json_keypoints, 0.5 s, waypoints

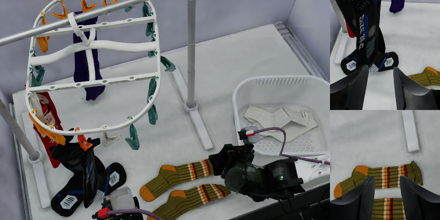R 233 -1 157, 92 7 -39, -8 -93 -36, 34. L 159 313 306, 99 6 -13, 6 -100 0, 35. Camera -130 296 1097, 51 -18 -84, -34 -94 0
{"right": {"points": [123.0, -9.6, 203.0, 235.5, 23.7, 166.4, 231.2, -26.1, 147.0]}, "left": {"points": [40.0, 306.5, 322.2, 160.3, 286.0, 306.1, 157.2, 340.6, 305.9]}}

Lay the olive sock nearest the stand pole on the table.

{"right": {"points": [123.4, -9.5, 205.3, 235.9, 25.1, 169.5, 231.7, -25.4, 149.1]}, "left": {"points": [39.8, 307.6, 322.1, 160.0, 286.1, 305.8, 157.1, 341.4, 305.7]}}
